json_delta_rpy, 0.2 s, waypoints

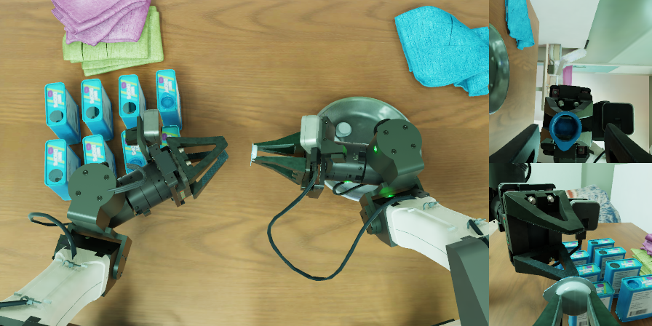R 285 -4 216, 11 99 -1, 99 -11 4, 16. L 288 58 222, 50 -87 -1, 2 0 100, 43. Camera 28 38 915, 33 -2 -94, 0 -100 2

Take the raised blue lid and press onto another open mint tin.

{"right": {"position": {"x": 0.0, "y": 0.0, "z": 3.6}, "rotation": {"roll": 0.1, "pitch": -0.5, "yaw": 0.0}, "grip": 0.00}, "left": {"position": {"x": -0.2, "y": 0.0, "z": -0.1}, "rotation": {"roll": 0.0, "pitch": 0.0, "yaw": 0.1}, "grip": 0.48}}
